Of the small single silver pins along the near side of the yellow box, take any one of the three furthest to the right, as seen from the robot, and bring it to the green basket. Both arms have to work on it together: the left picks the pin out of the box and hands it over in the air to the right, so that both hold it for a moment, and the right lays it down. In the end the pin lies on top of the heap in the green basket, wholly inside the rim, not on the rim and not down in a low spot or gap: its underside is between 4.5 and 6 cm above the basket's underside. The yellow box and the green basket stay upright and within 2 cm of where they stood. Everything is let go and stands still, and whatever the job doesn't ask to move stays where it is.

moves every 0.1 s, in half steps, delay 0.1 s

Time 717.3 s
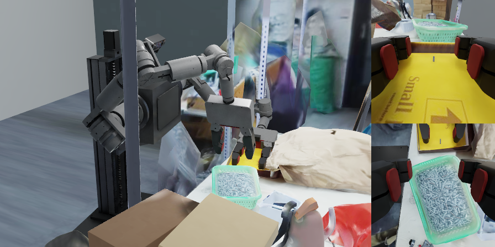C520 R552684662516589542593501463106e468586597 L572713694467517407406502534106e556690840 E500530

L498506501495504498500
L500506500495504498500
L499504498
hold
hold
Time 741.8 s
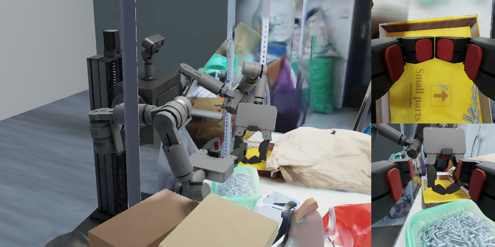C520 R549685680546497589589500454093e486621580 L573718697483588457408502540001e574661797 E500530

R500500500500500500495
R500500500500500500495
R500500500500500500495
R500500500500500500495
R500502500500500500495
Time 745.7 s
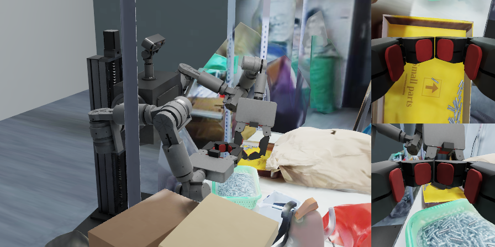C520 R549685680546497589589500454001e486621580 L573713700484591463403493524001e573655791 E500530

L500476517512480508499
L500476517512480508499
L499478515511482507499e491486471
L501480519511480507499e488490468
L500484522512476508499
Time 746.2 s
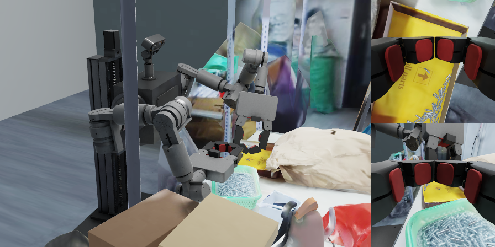C520 R549685680546497589589500454001e486621580 L573707704483594470401484505001e572649785 E500530

L500488517509480507499
L499490520512480508499
L499492526514476510499
L498494518511482507499
L498496518511482507499
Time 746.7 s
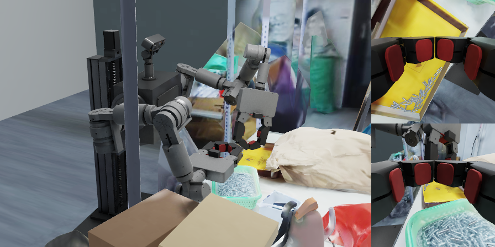C520 R549685680546497589589500454001e486621580 L573705710482595476404477483001e570645781 E500530

L498496524514474510499
L500498517509482507499
L497498516509482507499
L496498523514476510499
L494498530518472513499
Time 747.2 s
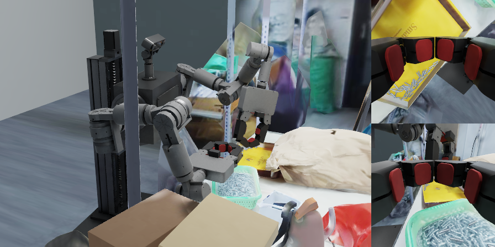C520 R550685680546497589589500454001e486621580 L572704715478596483411473462001e566646773 E500530

L495494527517472511499
L497496516511482507499
L497496516509482507499e512480519
R500506500 L497496525512476510499e505488509
R500506500 L499496520509482507499
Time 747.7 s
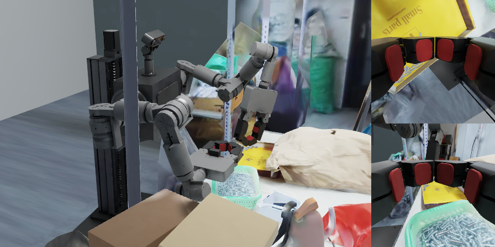C520 R550684679546497589589500454001e487620579 L572703722473596489424472441001e565641772 E500530

R500506500 L496498519511484507499
R500506500 L496496523514480508499e509478512
L497494520511482507499e511484517
L498498522509482507499
L495496526512480508499
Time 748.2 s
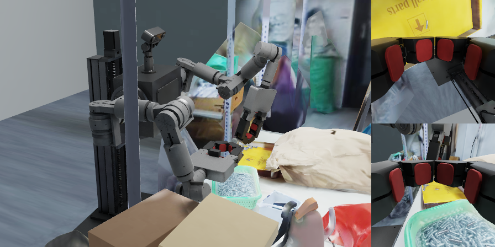C520 R550684679546497589589500454001e488620579 L571703726469595493436474427001e566639772 E500530

R500504500 L495498526512482508499
R500504500 L495498526509482507499e510492515
L493496526509482507499e512498521
L494496528509484507499
L496498523508488505499
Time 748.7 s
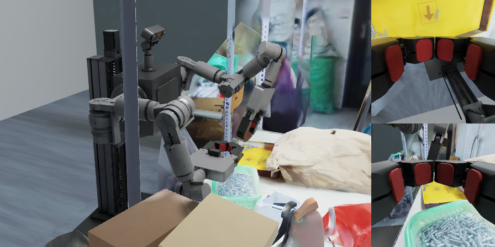C520 R550684679546497588589500453001e488620579 L569702733464593496451478416001e568638776 E500530

L494498524506490504499
L493498526506490504499e516506530
L494500528506490504499e519504538
L492500529506490504499
L492498529505490502499
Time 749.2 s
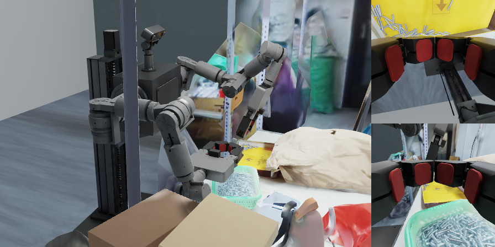C520 R550685679547497588589500453001e488621579 L567702740461592498460481410001e570638781 E500530

L493498526505492502499
L493500526503494503499e517502540
L491500527e520502552
L489500528
L490502530
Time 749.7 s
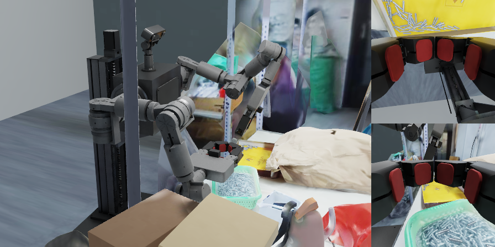C520 R550685679546497589589500454001e488621579 L565702747460592498465483408001e573640789 E500530

L492502529501498502499
L492502529e514496548
L491500527e516490558
L492500518
L493504515
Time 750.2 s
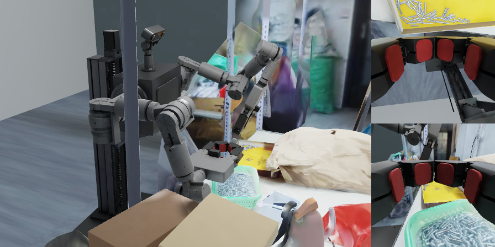C520 R550685680546497589589500454001e488621579 L563703754459591498466483408001e575642799 E500530

L491508521
L490512525e508498548
L490512525e508490555
L488510524
L488510526
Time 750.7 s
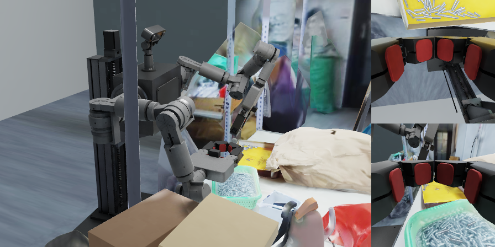C520 R550685679546497589589500454001e488621579 L561705759459591498465483408001e576643807 E500530

L490512525
L495506515e503490531
L496514506e502490529
L497522503
L498526505
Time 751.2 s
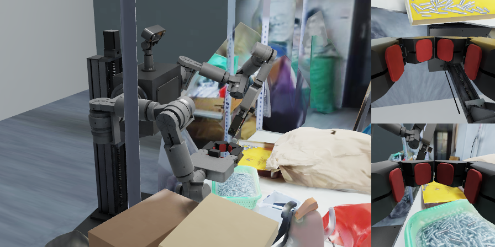C520 R550685679546497589589500454001e488621579 L559708763459591498465482408001e576644813 E500530

L497524503
L497522503
L499520503
L499518503e499502515
L499516503e501498515
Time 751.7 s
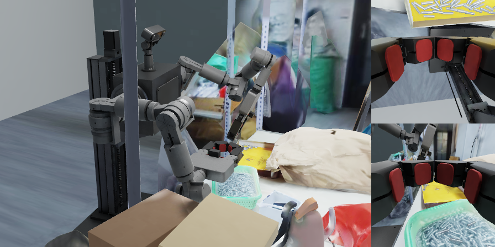C520 R550685679546497589589500454001e488621579 L558714764459591498465482408001e576648816 E500530

L499516503
L499510503
L504504499
L509500496
L511500496
